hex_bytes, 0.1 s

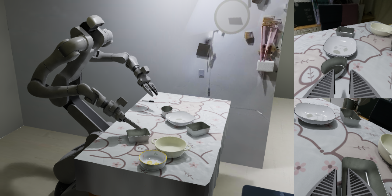R -56 792 1638, 78 63 2, 21 -24 -95, 21. L 51 706 2020, 52 55 -65, -76 -4 -64, 34. Camera 842, 0 34 94, 100 0 0

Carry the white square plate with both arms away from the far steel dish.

88C80C7F6820804832D1F84A7978EA8488246F6B86
